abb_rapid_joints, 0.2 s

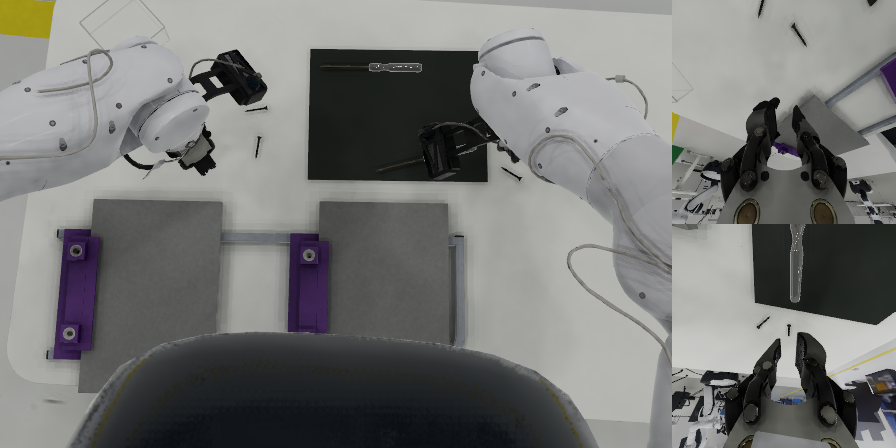R joints -3 -82 -48 -44 -42 -47 24, 511 -210 52, 6 -17 -98, 95 32 1, 19. L joints 8 -57 20 -75 7 1 -56, 435 212 86, 3 0 -100, -71 -71 -2, 16. Camera 183 0 1062, 18 2 -98, 10 -100 0
T_ROB_R: MoveAbsJ [-3.2,-81.5,-48.5,-44.1,-41.8,-46.9,23.7], vmax, fine, tool0;
T_ROB_R: g_MoveTo 19.5;
T_ROB_L: MoveAbsJ [8.2,-56.6,20.4,-75.4,7.2,0.7,-56.0], vmax, fine, tool0;
T_ROB_L: g_MoveTo 16.2;

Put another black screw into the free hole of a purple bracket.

T_ROB_R: g_MoveTo 19.3;
T_ROB_L: MoveAbsJ [13.6,-67.0,13.7,-61.0,-2.8,17.7,-56.6], vmax, fine, tool0;
T_ROB_L: g_MoveTo 16.8;
